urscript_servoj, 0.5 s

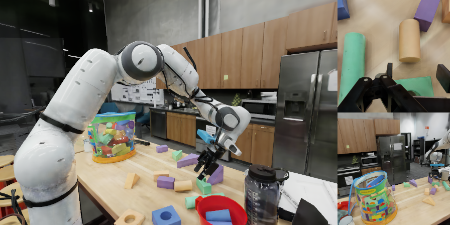R joints -25 33 -8 -97 17 94 14, 460 -225 70, -36 49 -79, 81 59 -1, 66. Camera -178 -470 452, 85 51 -15, 51 -86 -3
servoj([-0.4432, 0.5802, -0.1435, -1.6978, 0.2883, 1.6485, 0.2364])
rq_move(64)

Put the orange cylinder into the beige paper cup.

servoj([-0.4130, 0.5704, -0.1357, -1.8613, 0.3138, 1.8032, 0.2164])
rq_move(65)
